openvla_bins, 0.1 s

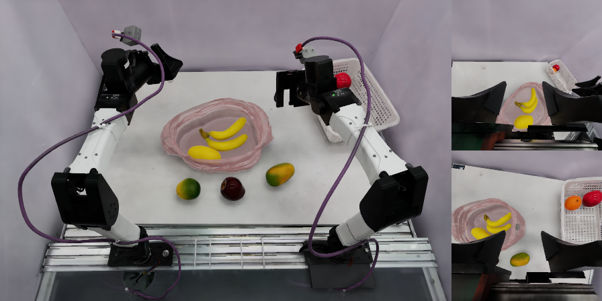R 197 -173 899, -23 -39 89, 97 -16 18, 84. L -175 -259 868, 42 -70 57, 83 5 -56, 84. Camera 958, -3 -51 -86

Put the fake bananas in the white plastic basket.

117 134 135 122 127 103 255 128 128 128 128 128 128 255
